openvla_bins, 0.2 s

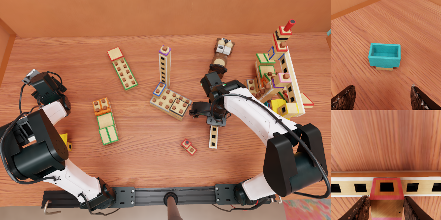R 199 35 772, 12 34 93, 16 -93 32, 30. L -501 -96 797, -67 -34 66, 63 -73 25, 57. Camera 796, 0 -34 -94

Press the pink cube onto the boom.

129 127 128 126 121 131 0 128 128 128 128 128 128 154
